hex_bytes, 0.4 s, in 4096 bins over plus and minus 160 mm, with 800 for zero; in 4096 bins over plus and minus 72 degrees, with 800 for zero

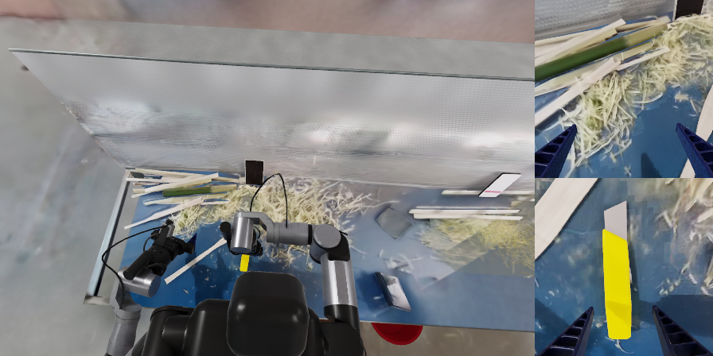R -64 1153 208, -1 100 0, 99 1 -12, 62. L -314 1083 285, 26 59 76, 94 1 -34, 103. Camera 1197, 2 90 43, 100 -2 0

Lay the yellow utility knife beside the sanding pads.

8177D482F8007FC80268D800800800800800800000
